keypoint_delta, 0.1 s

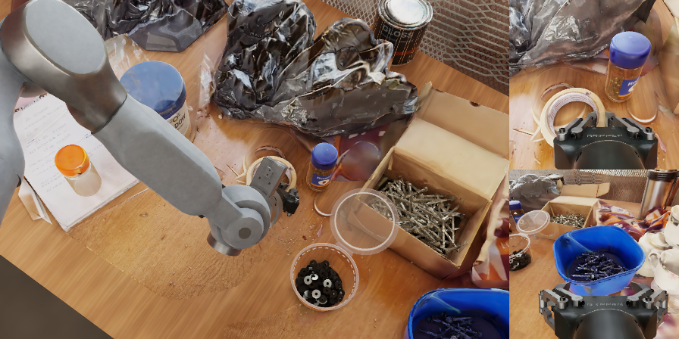R 323 815 -8, 27 60 75, 94 0 -34, 102. L 75 938 456, 35 77 54, 84 0 -54, 16. Camera 953, 0 88 47, 100 0 0

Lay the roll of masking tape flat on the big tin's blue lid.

L498492499488501508514501491
